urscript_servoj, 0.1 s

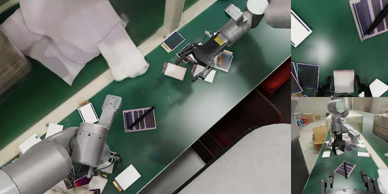R joints 58 70 -105 -75 85 -47 80, 304 -242 138, 0 100 -9, 100 0 0, 60. L joints -95 27 125 -113 -135 44 43, 278 86 15, 0 0 -100, -79 -61 0, 52. Camera 138 54 844, 24 -20 -95, -65 -76 0
servoj([1.0078, 1.2226, -1.8397, -1.3097, 1.4773, -0.8173, 1.3896]) # right
rq_move(36) # right
servoj([-1.6567, 0.4690, 2.1779, -1.9638, -2.3477, 0.7676, 0.7429]) # left
rq_move(65) # left

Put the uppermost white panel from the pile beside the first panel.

rq_move(35) # right
servoj([-1.6490, 0.4655, 2.1802, -1.9589, -2.3440, 0.7643, 0.7425]) # left
rq_move(63) # left
